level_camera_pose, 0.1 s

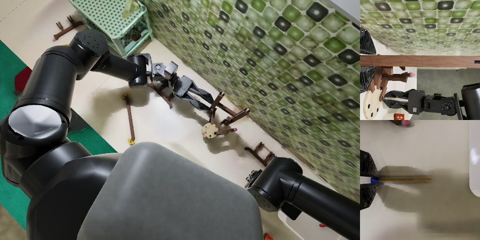R 301 836 -142, 18 97 -15, -67 1 -74, 8. L 124 733 167, 83 0 -56, -56 0 -83, 16. Camera 851, 0 99 15, 100 0 0
R575709214518597485433501426008 L531683292583500444444500417016

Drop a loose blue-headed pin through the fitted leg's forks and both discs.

R575708214518597485433501426000 L531684292582501443443500418000
